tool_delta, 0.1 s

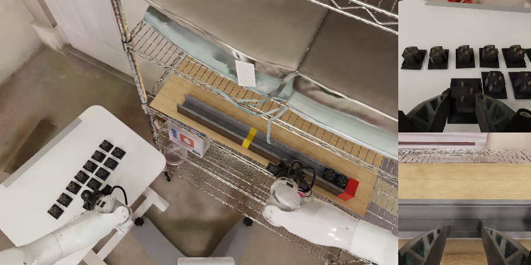R 338 968 332, 40 58 71, 87 1 -50, 39. L -413 1155 254, -61 71 35, 50 0 87, 29. Camera 1206, 1 90 43, 100 -2 0

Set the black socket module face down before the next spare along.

R491503501499497499499 L500499507500500500486
